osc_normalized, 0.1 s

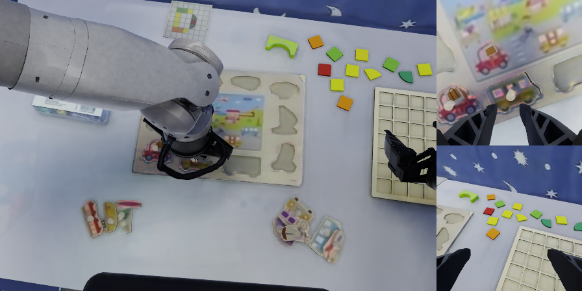R 353 -297 132, 77 24 -59, 27 -96 -3, 82. L 321 64 50, -2 -1 -100, -36 -93 2, 24. Camera 81 -4 794, 33 2 -94, 7 -100 0

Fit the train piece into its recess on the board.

[0.000, 0.000, 0.000, 0.000, 0.000, 0.000, -1.00, -0.062, 0.068, 0.014, -0.017, -0.001, 0.059, 0.43]
